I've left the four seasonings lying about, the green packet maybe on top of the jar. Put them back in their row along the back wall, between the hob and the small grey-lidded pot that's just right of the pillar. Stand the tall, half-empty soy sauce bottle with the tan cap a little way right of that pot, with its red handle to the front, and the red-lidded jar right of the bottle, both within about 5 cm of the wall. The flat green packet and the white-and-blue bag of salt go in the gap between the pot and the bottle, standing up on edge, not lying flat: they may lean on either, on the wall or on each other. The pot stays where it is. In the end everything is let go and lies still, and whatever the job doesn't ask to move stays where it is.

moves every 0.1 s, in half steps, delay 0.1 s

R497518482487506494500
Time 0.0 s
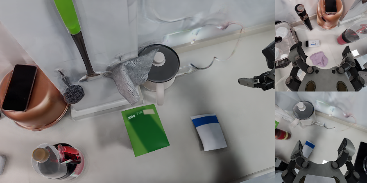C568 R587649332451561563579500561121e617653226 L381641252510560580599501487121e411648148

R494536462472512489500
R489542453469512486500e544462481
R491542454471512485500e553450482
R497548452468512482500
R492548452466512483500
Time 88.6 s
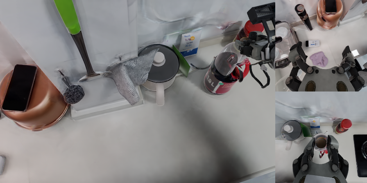C568 R585642356484563576598499521039e632619240 L381641252510560580599501487121e411648148

R528462558510524505490
R523462562510520503490
R522464571510520503490
R511468570510516503490
R500464568510510503490
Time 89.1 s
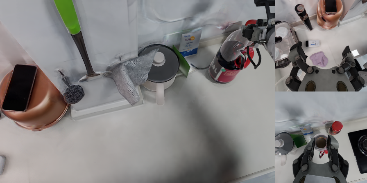C568 R593643368499563578600498503039e624625249 L381641252510560580599501487121e411648148

R487466563510504505490
R479470559510500505490
R485466540510500503490e467506527
R488464537509500501490e471502524
R489466538510500503490
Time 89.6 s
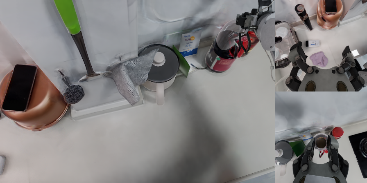C568 R591645380501562578600499500039e615627258 L381641252510560580599501487121e411648148

R486468537510500503490
R488468526510500503490
R491474521507498502490
R493478520507498502490
R494482517507500502490
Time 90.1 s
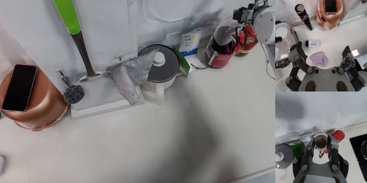C568 R590645385501561579600499500039e610627262 L381641252510560580599501487121e411648148

R494482513507500502490
R495488508
R494492507
R494498507
R495500504
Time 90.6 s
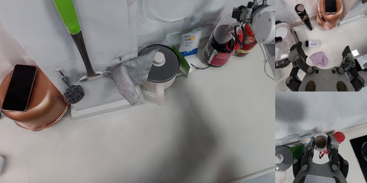C568 R589644387501559581600499499039e609627263 L381641252510560580599501487121e411648148

R495500504501500502527
R494498502501500502527
R496498501501498502522
R496496501500498500506
R498494501
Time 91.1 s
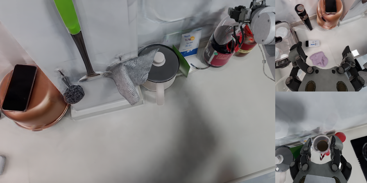C568 R589645387500559581600500500064e609627262 L381641252510560580599501487121e411648148

R498496501
hold
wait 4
R500470470
R498440439
R505428423
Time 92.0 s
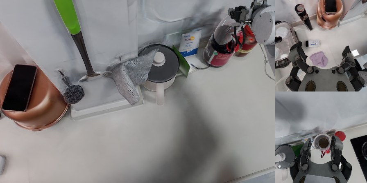C568 R588641383500560580600500500065e611627261 L381641252510560580599501487121e411648148

R508436418
R507442416
R506442414
R506466449
R507488485
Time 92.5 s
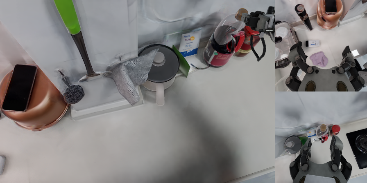C568 R588626363500559581600500500065e623622251 L381641252510560580599501487121e411648148

R506504498
R504502499
hold
hold
hold
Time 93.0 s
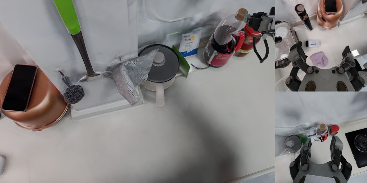C568 R589625362500559581600500500065e625622250 L381641252510560580599501487121e411648148

hold
hold
hold
hold
hold
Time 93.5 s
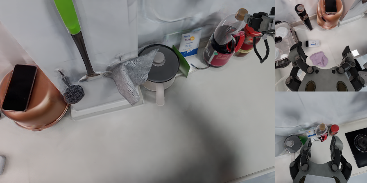C568 R589625362500559581600500500065e625621250 L381641252510560580599501487121e411648148

hold
hold
hold
hold
hold
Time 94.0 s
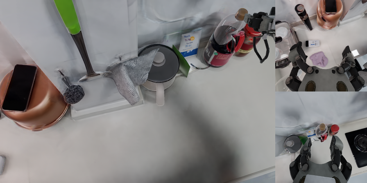C568 R589625362500559581600500500065e625621250 L381641252510560580599501487121e411648148

done
